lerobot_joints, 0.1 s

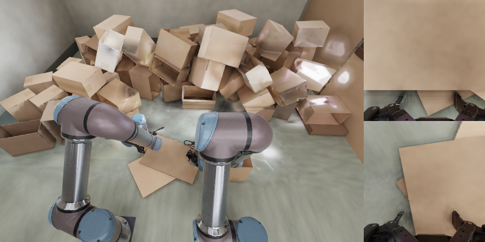R joints 93 -59 133 -166 -84 35, 431 -99 15, 3 10 -99, 53 84 11, 88. L joints 73 -52 116 -153 -90 -87, 549 248 8, 0 0 -100, -94 34 0, 88. Camera -116 -35 1074, 66 3 -75, 5 -100 0
{"right_j1.pos": 92.6, "right_j2.pos": -58.5, "right_j3.pos": 132.6, "right_j4.pos": -165.9, "right_j5.pos": -83.8, "right_j6.pos": 35.3, "right_grip.pos": 100, "left_j1.pos": 72.9, "left_j2.pos": -52.2, "left_j3.pos": 115.7, "left_j4.pos": -153.1, "left_j5.pos": -90.3, "left_j6.pos": -86.5, "left_grip.pos": 100}

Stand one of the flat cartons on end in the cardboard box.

{"right_j1.pos": 93.2, "right_j2.pos": -58.1, "right_j3.pos": 132.1, "right_j4.pos": -165.8, "right_j5.pos": -83.8, "right_j6.pos": 36.0, "right_grip.pos": 99, "left_j1.pos": 72.6, "left_j2.pos": -52.2, "left_j3.pos": 115.9, "left_j4.pos": -153.2, "left_j5.pos": -90.3, "left_j6.pos": -86.9, "left_grip.pos": 100}
